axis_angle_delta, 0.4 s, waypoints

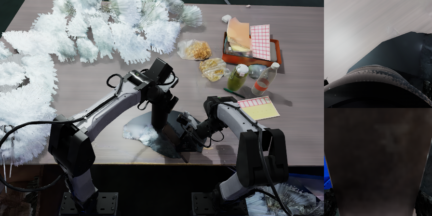R 196 -95 114, -27 74 -61, 73 -26 -63, 78. L 362 -27 177, 39 -29 -87, -61 -79 0, 93. Camera -89 -4 840, 53 -2 -85, 0 -100 3

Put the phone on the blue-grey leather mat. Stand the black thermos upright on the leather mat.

right position: 0.0 0.0 0.0; rotation: 0.27 -0.74 0.61 0.1; gripper: 3.6
left position: -5.1 3.1 4.3; rotation: -0.43 0.65 0.63 9.0; gripper: 8.6
